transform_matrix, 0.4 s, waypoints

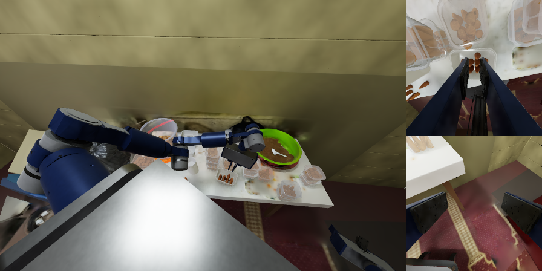R 569 -379 24, 72 3 -69, 3 -100 -2, 86. L 512 167 105, -3 12 -99, 22 -97 -13, 15. Base. Head 39 45. Camera 103 37 768, 55 44 -71, 62 -79 -1
right matrix: 0.688 0.027 0.725 0.569 0.007 -1.000 0.030 -0.379 0.725 -0.016 -0.688 0.024; gripper: 0.086
left matrix: 0.975 0.219 -0.028 0.512 0.221 -0.967 0.124 0.167 0.000 -0.127 -0.992 0.105; gripper: 0.015
base: 0.000 0.000 0.000
head: 0.672 0.783

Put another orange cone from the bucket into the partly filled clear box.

right matrix: 0.689 0.029 0.724 0.569 0.009 -0.999 0.031 -0.379 0.725 -0.015 -0.689 0.024
left matrix: 0.999 0.044 0.028 0.507 0.042 -0.997 0.069 0.191 0.031 -0.068 -0.997 0.204; gripper: 0.023
base: 0.000 0.000 0.001
head: 0.670 0.782
